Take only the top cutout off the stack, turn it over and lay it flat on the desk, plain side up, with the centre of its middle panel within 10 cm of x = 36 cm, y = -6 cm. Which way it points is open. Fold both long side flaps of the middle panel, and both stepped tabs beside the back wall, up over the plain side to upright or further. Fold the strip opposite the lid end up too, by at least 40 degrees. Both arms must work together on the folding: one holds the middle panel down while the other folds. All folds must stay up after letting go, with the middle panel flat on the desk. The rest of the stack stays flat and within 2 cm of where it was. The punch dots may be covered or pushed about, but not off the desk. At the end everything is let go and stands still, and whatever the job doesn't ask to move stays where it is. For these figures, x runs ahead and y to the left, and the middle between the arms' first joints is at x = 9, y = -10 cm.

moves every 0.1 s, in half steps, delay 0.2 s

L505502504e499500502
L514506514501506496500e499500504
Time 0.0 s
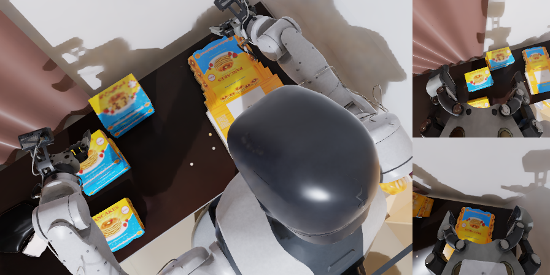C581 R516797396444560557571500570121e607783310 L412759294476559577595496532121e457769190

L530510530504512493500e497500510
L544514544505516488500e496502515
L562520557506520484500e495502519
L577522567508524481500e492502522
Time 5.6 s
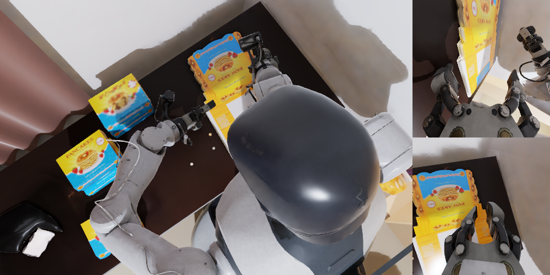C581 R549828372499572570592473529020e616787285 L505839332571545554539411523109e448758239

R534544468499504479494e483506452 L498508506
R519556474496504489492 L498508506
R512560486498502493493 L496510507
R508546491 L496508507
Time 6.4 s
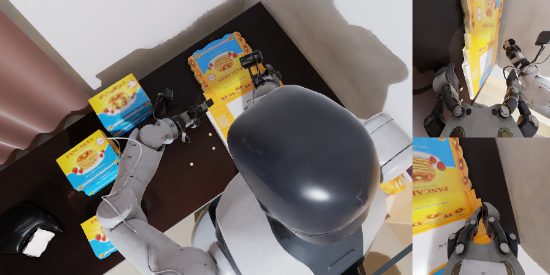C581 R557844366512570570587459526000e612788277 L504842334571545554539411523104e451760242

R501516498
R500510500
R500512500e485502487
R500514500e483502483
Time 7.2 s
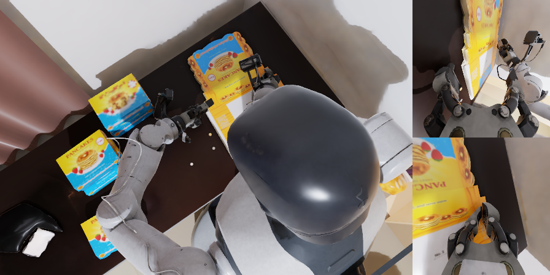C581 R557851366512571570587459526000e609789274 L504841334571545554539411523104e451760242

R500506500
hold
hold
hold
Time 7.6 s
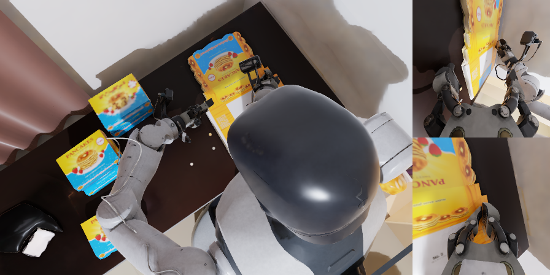C581 R557852366512571569587459526000e609789274 L504841334571545554539411523104e451760242

R500502500
R500504500
R500506500
R500506500
R500500500
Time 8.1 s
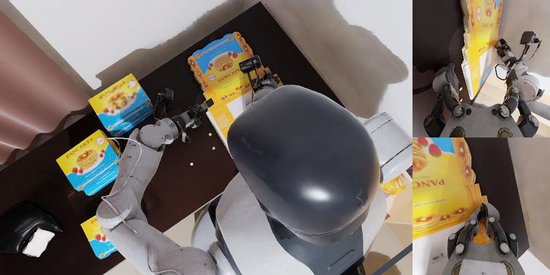C581 R557853366512571570588459526000e608789274 L504841334571545554539411523104e451760242

hold
hold
hold
hold
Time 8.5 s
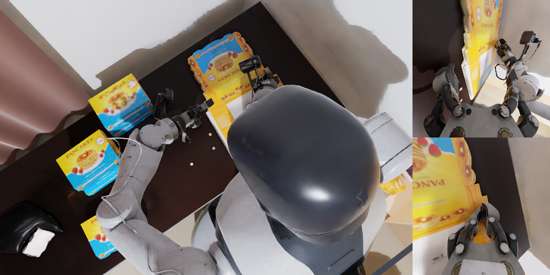C581 R557853366512571569588459526000e608789274 L504841334571545554539411523104e451760242

L500504500
L500506500
L500508500
L503508500
L503508500
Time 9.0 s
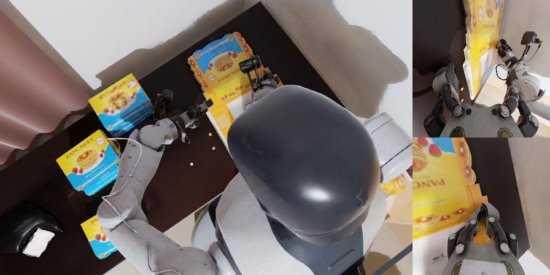C581 R557853366512571569588459526000e608789274 L503843334571545554539411523104e452760242

L504506501
L504506501
L504508501
L503508500
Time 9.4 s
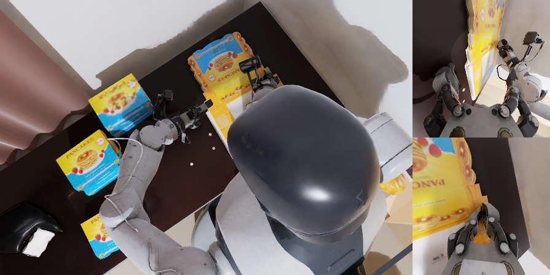C581 R557853366512571569588459526000e608789274 L503844334571545554539411523104e453761242

L500500500
L500500500
hold
hold
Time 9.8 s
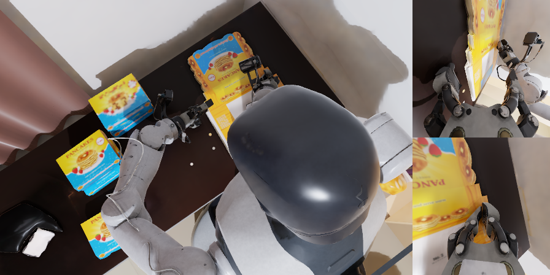C581 R557853366512571569588459526000e608789274 L503844334571545554539411523103e454761243

hold
L502498501
L504496501
L507494501
L504494501501502498500
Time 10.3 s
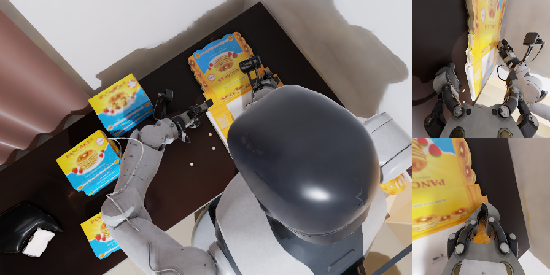C581 R557853366512571569588459526000e608789274 L504844335571545554539411523103e453761243

L504496501
L506498505
L511498506
L511498506
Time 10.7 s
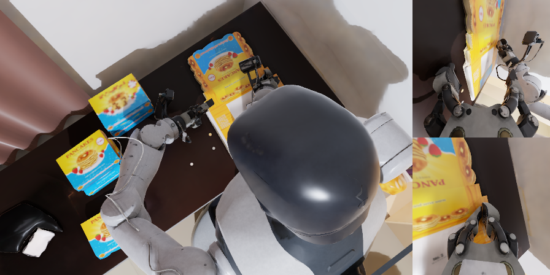C581 R557853366512571569588459526000e608789274 L505843335572545553539411523103e453761243

L511498506
L511498506
L511498506
L511500506
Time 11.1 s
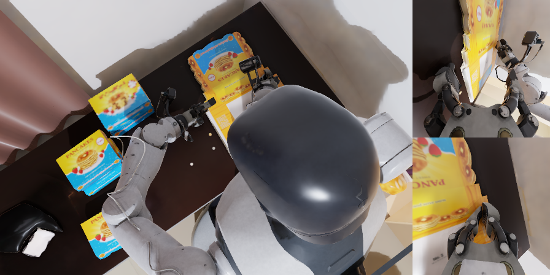C581 R557853366512571569588459526000e608789274 L506843336572544553538410523103e454761244

L511500506
L511500506
L509500505
L509500505
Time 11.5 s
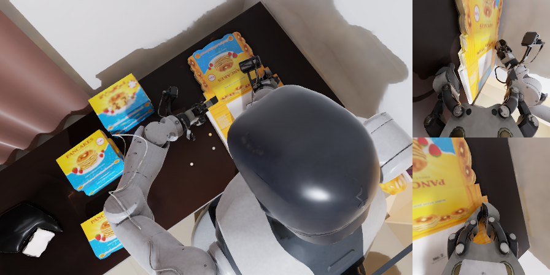C581 R557853366512571569588459526000e608789274 L508843337572544554538410523103e455762245

L509500505
L512500505
L512500505
L512500505
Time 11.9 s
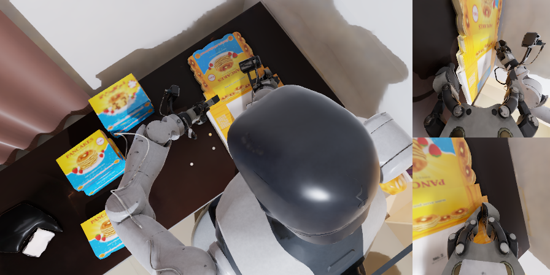C581 R557853366512571569588459526000e608789274 L509843338572544554538410523103e456762246

L512500505
L500500500
L500500500
hold
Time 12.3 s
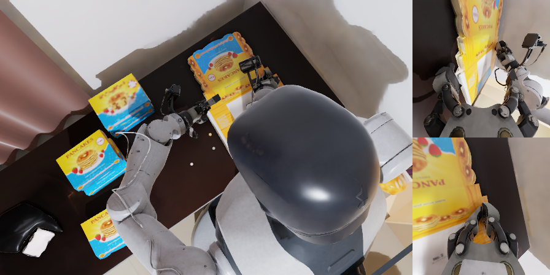C581 R557853366512571569588459526000e608789274 L509843338572545554539411523103e457762246

hold
L504498501
L504498501
hold
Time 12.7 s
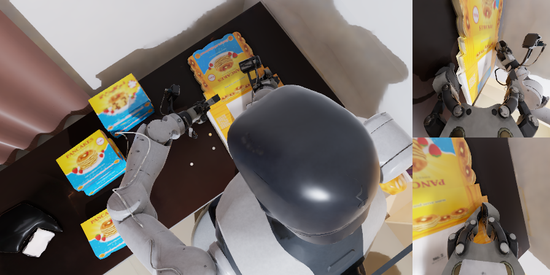C581 R557853366512571570588459526000e608789274 L509844338572544554539411523103e457762246

hold
R500504500
R500506500
R500506500 L500494500502498494500
R500504500 L498488499507498488500
L498484499510500485500
Re491500490 L502484501507500485500
R498502499e489500488 L504482501506500487500
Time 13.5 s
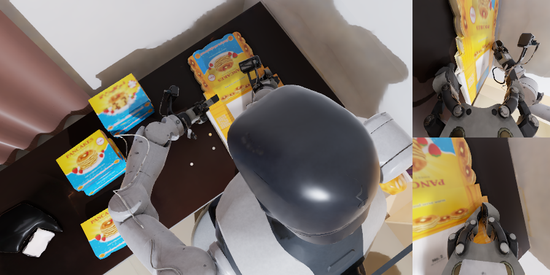C581 R557853366512571570587459526000e608789274 L508842338574537556532407519104e458763245

R500500497 L507480501506500489500
L507476501506500489500
R498500496 L506474499506500489500
R498498496 L504472498505500491500
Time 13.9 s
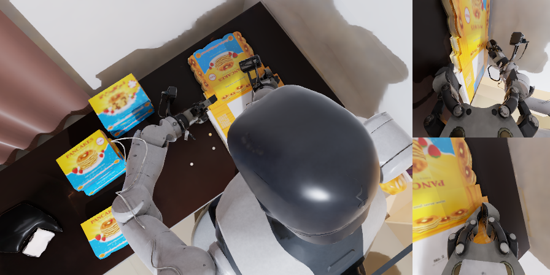C581 R557853366513571570588459526000e607789273 L509838338577529557525404515104e459765245

R500498497 L505470497505500491500
L504480498504500495500
R498498499 L506482499503502497500
L506480499
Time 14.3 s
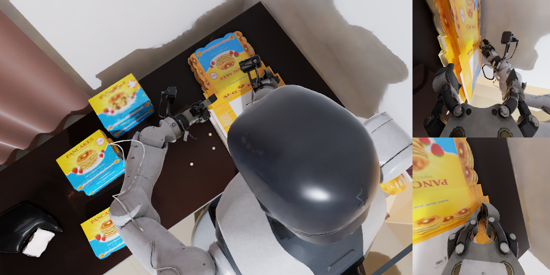C581 R557852366513571570588459526000e607789273 L509834337578523558520403512104e458765243

L506478502503500497500
R498498499 L504484501
L506486502
L507486501
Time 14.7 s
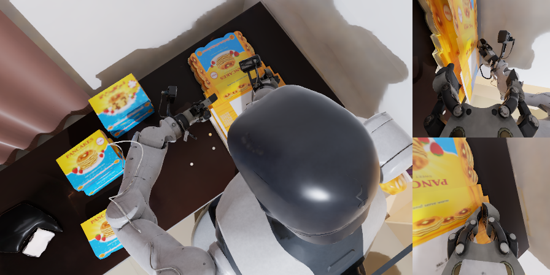C581 R557852366513571570588459526000e607789273 L510831337578522559518402512104e456764242

R498498499 L506484502
L507484501501502498500
L507484501
L502490501
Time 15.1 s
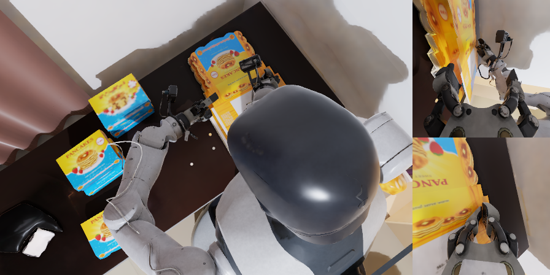C581 R557852366513571570588459525000e607789273 L511829337578521558518402511104e455763241

Re495500491 L500494503
Re495500491 L500496503
L500496503
L500496503
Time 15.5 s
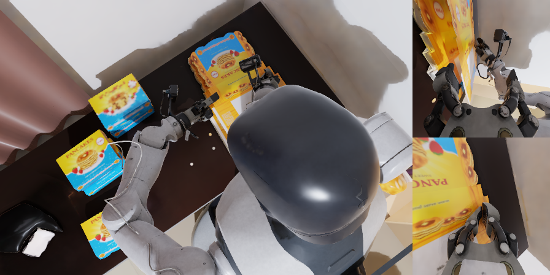C581 R557852366513571570588459526000e607789272 L511828337579521558518402511104e454763241

L500496503
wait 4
R500500497 L510506501499498502483
R500498497 L518514500496498505483
R497498497 L527522496496500505472
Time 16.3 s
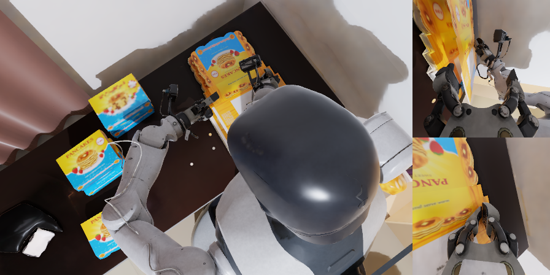C581 R557851366513571570588459526000e607789272 L511828338578521559518402511098e454763241

R497498497 L525526495495500506481
R497496497 L518530494495500506460
R497492497 L512530495496502505465
R495476493 L505528497496510502460
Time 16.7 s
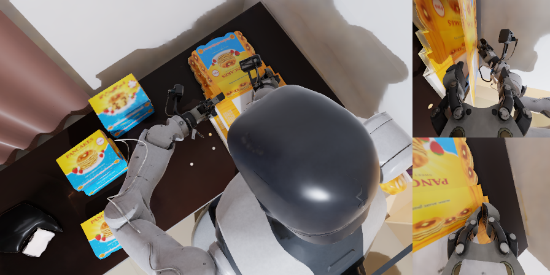C581 R557851366513571569588459526000e607789272 L516831338577525559521403514060e457764243

R494462492 L499526494496518499460
R492444494 L492518501496510499469
R491442492 L489510504497500503488
R492448494 L493506499
